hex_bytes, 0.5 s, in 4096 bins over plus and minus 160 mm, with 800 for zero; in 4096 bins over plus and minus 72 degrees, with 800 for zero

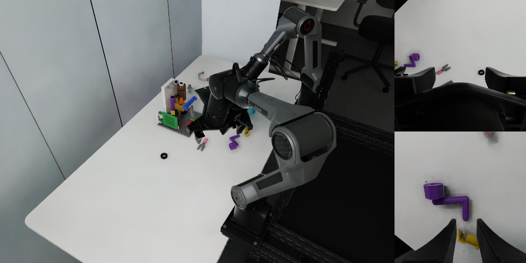R 160 798 864, -1 100 1, -40 -1 92, 26. L 40 614 638, -12 97 22, -89 0 -46, 77. Camera 851, 0 69 73, 100 0 0

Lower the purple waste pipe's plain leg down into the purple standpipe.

8038019198128077FFBB28008008008008008003AF
